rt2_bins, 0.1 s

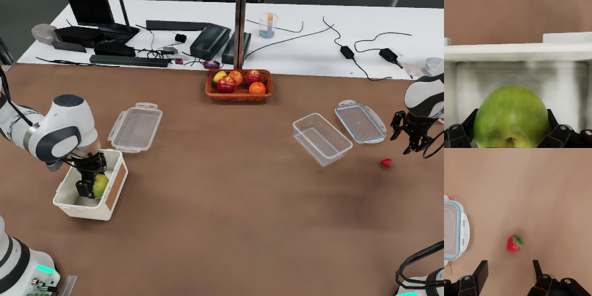R 473 -576 118, 0 1 -100, -92 -39 -1, 61. L 286 441 35, -12 9 -99, 99 -4 -12, 81. Camera -186 -20 863, 63 5 -78, 7 -100 0

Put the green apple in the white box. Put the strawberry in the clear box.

0 128 127 118 127 129 127 82 128 128 128 128 128 128 140
